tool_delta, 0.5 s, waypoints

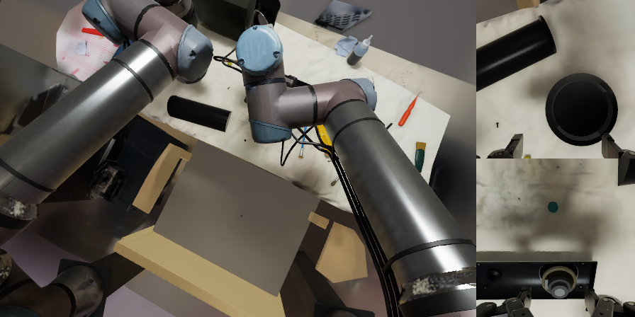R 52 645 314, 15 94 31, -90 0 43, 65. L -168 614 387, 0 100 0, -71 0 70, 88. Camera 1000, -7 99 12, 100 7 0

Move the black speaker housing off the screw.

R503503540500500500458 L500500500
